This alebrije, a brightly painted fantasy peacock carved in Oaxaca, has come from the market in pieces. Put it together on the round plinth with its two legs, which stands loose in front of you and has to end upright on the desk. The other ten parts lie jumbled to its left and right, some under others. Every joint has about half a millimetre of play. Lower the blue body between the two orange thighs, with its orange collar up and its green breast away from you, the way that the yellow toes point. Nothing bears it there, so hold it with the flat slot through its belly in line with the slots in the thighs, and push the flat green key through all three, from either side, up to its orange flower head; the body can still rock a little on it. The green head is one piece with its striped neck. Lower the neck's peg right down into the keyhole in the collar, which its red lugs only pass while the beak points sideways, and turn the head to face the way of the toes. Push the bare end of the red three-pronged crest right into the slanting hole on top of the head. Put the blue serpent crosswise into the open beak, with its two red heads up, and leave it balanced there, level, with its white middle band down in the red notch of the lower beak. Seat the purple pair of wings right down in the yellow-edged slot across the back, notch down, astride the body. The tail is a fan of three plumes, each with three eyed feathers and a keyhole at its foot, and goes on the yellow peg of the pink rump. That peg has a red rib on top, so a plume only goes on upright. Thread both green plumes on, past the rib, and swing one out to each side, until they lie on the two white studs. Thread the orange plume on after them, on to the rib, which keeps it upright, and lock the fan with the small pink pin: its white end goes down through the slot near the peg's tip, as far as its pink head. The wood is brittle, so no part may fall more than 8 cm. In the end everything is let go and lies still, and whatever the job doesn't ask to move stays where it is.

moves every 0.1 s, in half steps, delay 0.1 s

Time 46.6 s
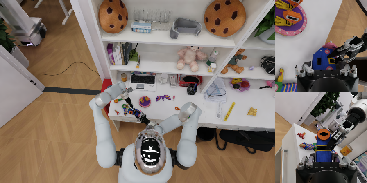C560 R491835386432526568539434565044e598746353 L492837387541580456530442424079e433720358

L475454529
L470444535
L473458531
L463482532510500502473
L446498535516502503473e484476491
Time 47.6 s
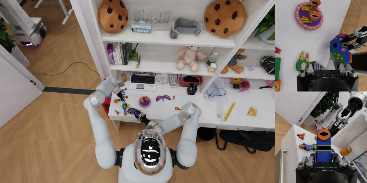C560 R491834386431526568539434564044e599746352 L470829403537588470531458415053e426712354

R513482517486512503490 L439514531518502503500
R513468523486514503490 L441516531518502503500
R513470521484514503490 L439516533520500503500
R513466523482514503490 L437514531518500503500
R513466523482514503490 L441514531518500503500
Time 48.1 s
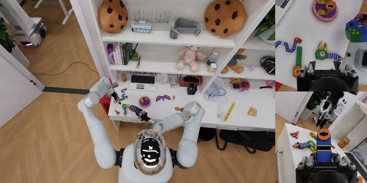C560 R495830391440535572548444568044e603741351 L454834412534593487531475408053e417711350

R513464523484514503490 L442516535520500503500e461512482
R513466523484516503490 L439518531518502503500e459516480
R513466523484514503490e529484485 L449518528516500503500
R515464527480516503490e531482483 L449522532518500503500
R524464535476522505490 L447528532518502503500
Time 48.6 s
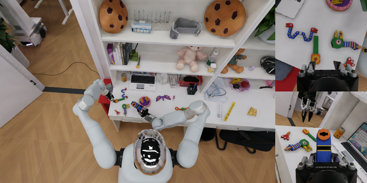C560 R500824397450547573559457568044e609735349 L439839421531595503531493405053e410714347

R507468524488512505490 L465522516510500502500
R509472524486512503490 L486522509
R521480527476520503490 L498530508504500500500
R522462543478522505490 L500524504
R522470541476522503490 L502506502
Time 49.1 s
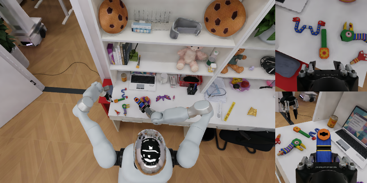C560 R505818403461560570571472564044e613729347 L432846424530595509531500405053e408718346

R524474543476522503490 L502496506
R522478545476522505490e506496496 L504498502
R524482547476524505490e504502498 L504498502
R524488545476524505490 L504498502
R524494543476524503490
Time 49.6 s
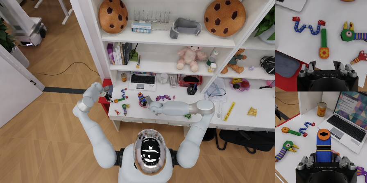C560 R512815412473576559584489552044e614726347 L432846424530595510531500405053e408718346

R524496543476524503490
R520502541480520503490
R516508535486514503490
R511512526488512503490
R507510514490508502490e484482509
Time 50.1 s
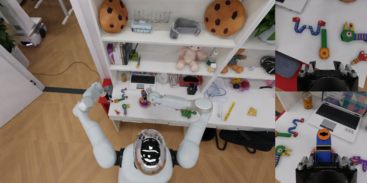C560 R517817420482586548593499537044e610725349 L433846425530595510531500405053e408718346

R502508508e488480507
R502508508
R500516502
R498516500
R498516500
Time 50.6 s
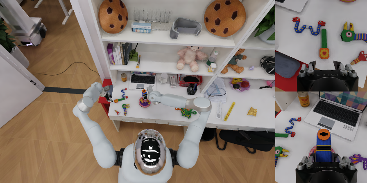C560 R518820422482587546594500535044e608723350 L433846425530595510531500405053e408718346

R498512500e490490504
R498506500e492486504
hold
hold
hold
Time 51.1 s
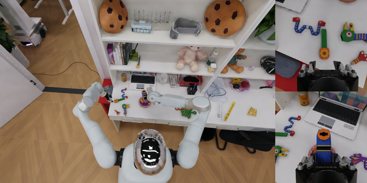C560 R519822422483587546594500535044e607722350 L433846425530595510531500405053e408718346

hold
hold
hold
L510514504
L522528507
L526536503498498502500
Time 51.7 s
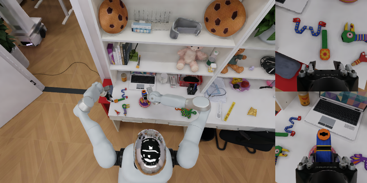C560 R518822422482587546594501535044e607722350 L434847425530595510531500405053e409719347

L518532503
L512524505
L506522504
L504518502
L504516500
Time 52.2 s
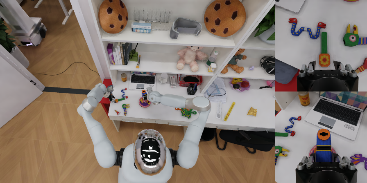C560 R518822422482587546594501535044e607722350 L439854426529595510532500405053e413724350

L504516500
L504516502
L502518502
L500514500
L498508498
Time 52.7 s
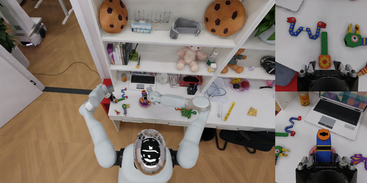C560 R518822422482587546594501535044e607722350 L440857427529595510532500405053e414727351

hold
L500502500500500500460
L500502500500500500460
L500502500500500500460
L500502500500500500465
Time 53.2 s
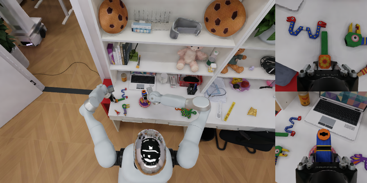C560 R518822422482587546594501535044e607722350 L440858427529595510532500405035e414727351

L500502498500500500465
L500502498500500500465
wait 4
L500484498
L500468498
L518450493
L539444482
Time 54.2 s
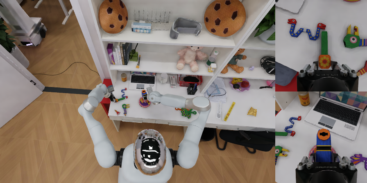C560 R518822422482587546594501535044e607722350 L441854427529595510532500405035e413724350

L559458471500500498490
L562474465
L564482461498498498490
L568480465e483486487
L569482467e481494487
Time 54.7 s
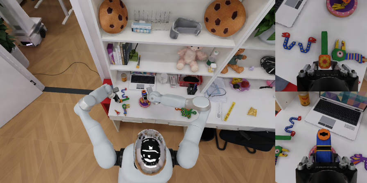C560 R518822422482587546594501535044e607722350 L455846420529595511534500406035e411714347

L569484467500500496490
L569482469
L565484471500498498490
L565484473
L539490482
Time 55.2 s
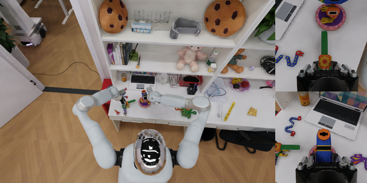C560 R518822422482587546594501535044e607722350 L471842413530595512535500406035e409712346

L532492493
L530492497
L538492494500500498490
L528494495
L518496497e518486507
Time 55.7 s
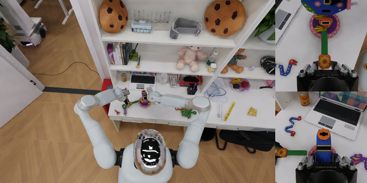C560 R518822422482587546594501535044e607722350 L480841410531594512535500406036e412711347

L516498499e522484509
L510496508
L510496508
L510496510
L512498507
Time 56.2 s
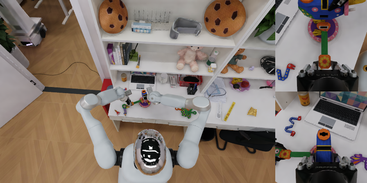C560 R518822422482587546594501535044e607722350 L484840410531594511535499406036e416709349

L510498506e520488507
L504498504e516486505
L496496506
L496498506
L498496504
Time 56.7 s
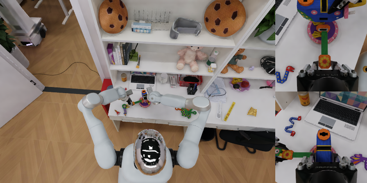C560 R518822422482587546594501535044e607723350 L486841411531594511535499406036e418708350

L498496504
hold
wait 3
R498504500
R498506500
R496512500
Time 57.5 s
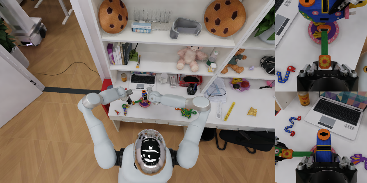C560 R518822422482587546594501535044e607723351 L486840411531594511535500406036e418708350

R496516498
R498522496e486498507
R498524498e486498507
R500522500
R498522500
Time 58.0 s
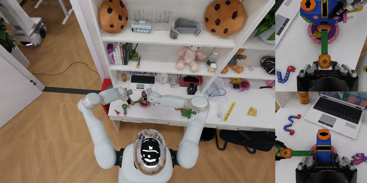C560 R518826422482587546594501535044e606723351 L486840411531594511535500406036e418708350

R500520498
R500512498
R498512498
R498514500
R500518498
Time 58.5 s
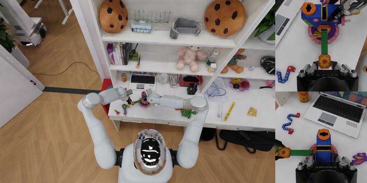C560 R518830422482587546594501535044e605725352 L486840411531594511535500406036e418708350

R500516498
R498510498
R498504500
hold
hold
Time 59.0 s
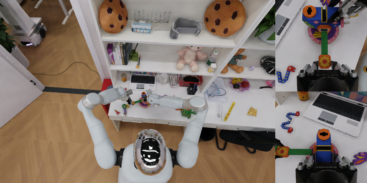C560 R518832422482587546594501535044e604726352 L486840411531594511535500406036e418708350

hold
L502500500
R500502498500500498490 L502498502498500500490
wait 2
L502500500
L506500500
L508500502e520490507
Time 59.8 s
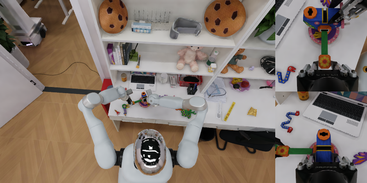C560 R518832422482587546594500535044e604726352 L486840412531594511535499406036e419708351

L510502504e524488507
L508500508
L510500508
L508500506
L510500506
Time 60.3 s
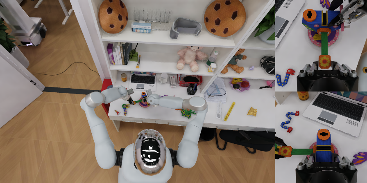C560 R518832422483587546594500535044e604726352 L488840412531594510535499406036e423706352

Re494490502 L514500507
Re494490502 L514498505e520492507
L508498504e516492503
hold
hold
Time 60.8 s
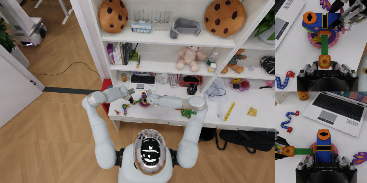C560 R518832422483587546594500535044e603725353 L490840413531594510535499407036e426706353

hold
L506498502
L508496504
L512498505
L516498507
L520498507
L520498507
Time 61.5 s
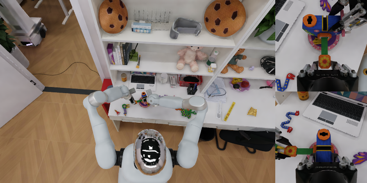C560 R518832422483587546594500535044e603725353 L493840414531594511535499406036e428706354

L522498509e522498507
L522500509e524498507
L518498507
L516498505
L518498507
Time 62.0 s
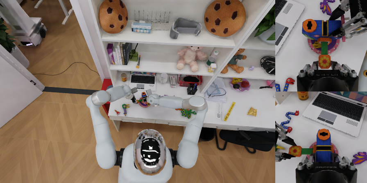C560 R518832422483587546594500535044e603725353 L496840416531595510535499407036e432706355

L520498507
L518496507
L520496507
L522496509
L518496507
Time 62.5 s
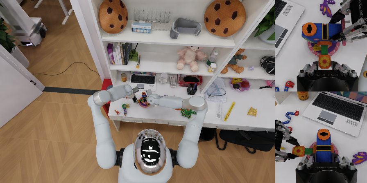C560 R518832422483587546594500535044e603725353 L499840417530595510535499407036e434707356

L510496504
L508496502
L506496502
L506496502
L506496502
L506496502
L506498502
L506498502
L504498502
L504498502
L504498502
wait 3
L502496502
L504494502498500502490
L506496504
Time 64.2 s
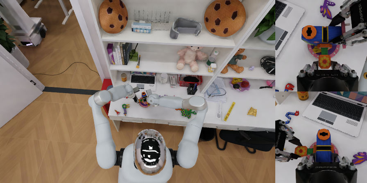C560 R518832422483587546594500535044e603725353 L501840417530595510535499407036e435708356

L510496506
L510496504
R496502498 L508496502
R496502496 L506496502
R496502496 L506496502
R496502496 L506496502
R496502496 L506496502
R496502496 L506496502
R496502496 L506496502
R496502496 L506496502
R496502496 L506496502
R496502496 L506496502
R496502496 L506496502
R496502496 L506496502
R496502496 L504498502
R496502496 L502500502
R496502496 L500498502
R496502496 L498498500
R496502496
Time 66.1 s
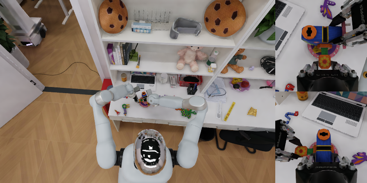C560 R518832423483587546594500535044e603725353 L501840418530595509536498407036e436708357

R496502496
R498500498
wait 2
L500496502500500502490
L502494502
L504496502
L506496504
L506496504
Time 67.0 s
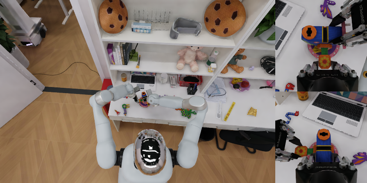C560 R518832422483587546594500535044e603725353 L501840418529595509536498407036e436707357

L506496504
L506496504
L506496504
L506496504
L506496504
L506496504
L506496504
L506496504
L506496504
L506496504
L506496504
L506496504
L504498504
L504500504
L502500502
L498500500
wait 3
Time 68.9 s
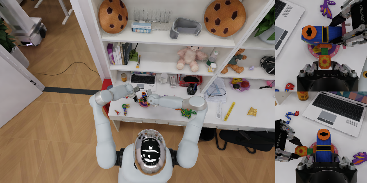C560 R518832422483587546594500535044e603725353 L501840417529595509536498407035e436707357

hold
L500498502502500498490
L502498502
L504498502
L506498504
L506498504
L506498504
L504498504
L504498504
L506498504
L506498504
L504498504
L504500504
L506498504
L504498504
L504500504
L504500504
L504498504
L504500502
hold
L500500502
L498500500
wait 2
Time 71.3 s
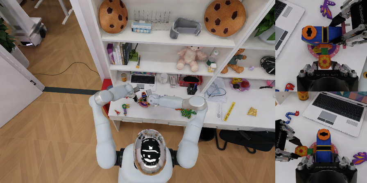C560 R518832422483587546594500535044e603725353 L501840417530595510536499407035e435707356

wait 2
L500500502502500498490
L502502502502498496490
L504502502
L504502502
L504502502
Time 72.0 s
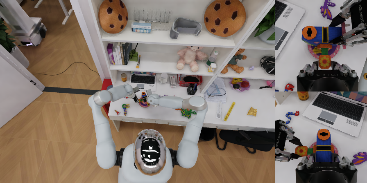C560 R518832422483587546594500535044e603725353 L501840418531594511536499407035e435708356

L504502502
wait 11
L508500504
L512500505
L516500505
L520500507
R498500496 L516500505
R498500496 L516500505
R498500496 L518500505
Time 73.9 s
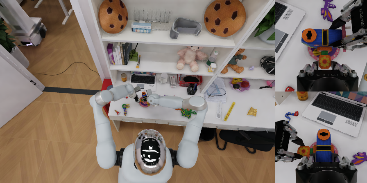C560 R518832423483587546594500535044e603725353 L503840419531594511536499407035e437708357

R496500496 L520498507
R496500496 L516498505
R496500496 L510498502
R496500496 L510498502
R496500496 L508498502
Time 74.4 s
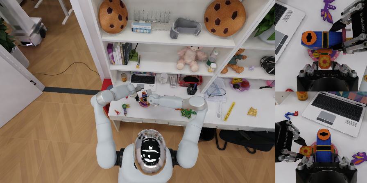C560 R519832423483587546594500535044e603725353 L505840419531595511536499407035e438709357

R496500496 L508498502
R496500496 L508498502
R496500496 L508498502
R496500496 L508498502
R496500496 L508500502
R496500496 L508498502
R496500496 L508498502
R496500496 L508498502
R496500496 L508498502
R496500496 L508498502
R496500496 L512498503
R496500496 L514496507
R496500496 L514496507
R494500494 L512496505
R494500494 L510496504
R494500494 L510496504
R494500494 L510496504
R494500494 L510496504
R494500494 L510496504
R494500494 L510496504
R494500494 L510496504
R494500494 L510496504
R494500494 L510496504
R494500494 L510496504
R494500494 L510496504
R494500494 L512498505
R494500494 L512500505
R494500494 L512500505
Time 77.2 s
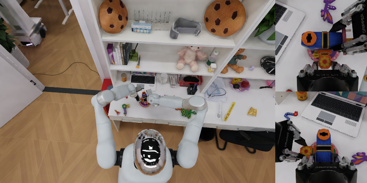C560 R519832423484587546594499534044e603725353 L506840420531595511536499407035e439709358

R494500494 L508500504
R494500494 L506500504
R494500494 L504500504
R494500494 L504500504
R494500494 L504500504
R494500494 L504500504
R494500494 L504500504
R494500494 L504500504
R494500494 L504500504
R494500494 L504500504
R494500494 L504500504
R494500494 L504500504
R494500494498498500515 L504500504502500498514
R494500494498498500515 L504500504502500498514
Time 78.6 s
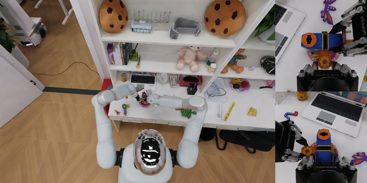C560 R519832423484587546594499535044e603725353 L507840420531594511536499407036e439709358

R494500494500500500513 L504500502502500498512
L492512492
L496512490
L496508492
L496506494
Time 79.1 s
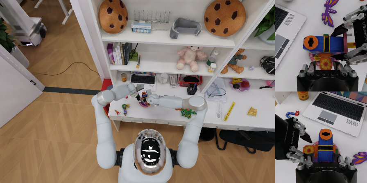C560 R518832422483587546594500535056e603725353 L508839421533594512536500407048e439709357

R502500502500500500460 L492486492
R502500504500500500460 L486468493
R500500500500500500460 L480458497
R502500500500500500460 L480464497
R502502502500500500460 L484474495
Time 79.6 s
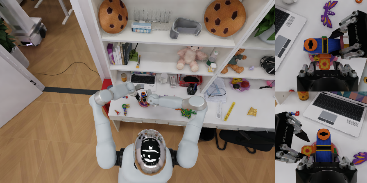C560 R517832422483587546594500535044e603725353 L506833420533594512536499407048e436705356

R502502502500500500460 L484480497
R502500500 L484482497
R502500500 L484486499
L488488499
L486488499
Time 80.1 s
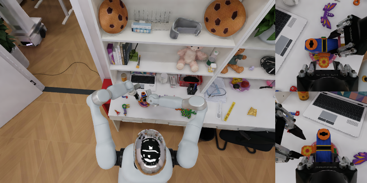C560 R517832422483587546594500535044e603725353 L504828419533594512536499407048e434701354

L486488501
R502500500500508500490 L488494501e508488498
R500498502500516500490 L492500500e512490499
R498498502500518498490 L494502500
R498498502500518500490 L492502500
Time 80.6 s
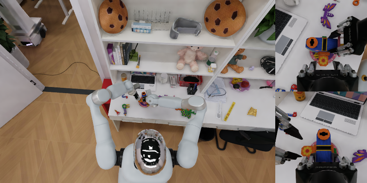C560 R518832422486587547596500528044e602726353 L503826419533594512536499407048e435698353

R498500504500520500490 L492500502
R498500504500520500490 L494500502
R498500504500510500490 L494500502
R500500504 L496500502
R502500504
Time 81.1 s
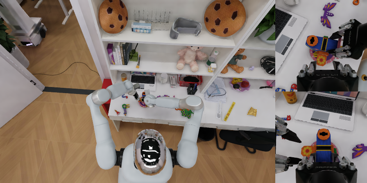C560 R517832422492588548599501515044e599728355 L503826419533594512536499407048e435698353

R502500504
R502500504
R502500504
R500500504
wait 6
R502500504502502498514
R502500504502502498514
R502500502500500500512
hold
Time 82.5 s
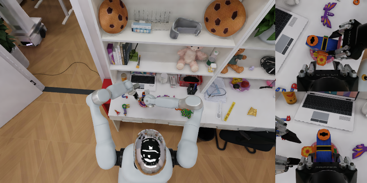C560 R517832422492587548599500515054e598728355 L503826419533594512536499407048e434698353

R504500502
hold
hold
R502484492 L490494492498492500500
R503470484 L479490487498482502500
R503450472 L477496479498474500490
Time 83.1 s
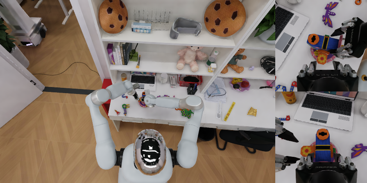C560 R518831421493588548599500515056e599727354 L500825419531594513540499409048e433697353

R502440464 L483506471496470500490
R499450474 L487510473496478500493e498480492
R509460468502494502500e539492480 L493506476498482498500e508476494
R524462453504490502500e559494469 L483508481498478500500
R527462445502488502500 L481512475496476500500
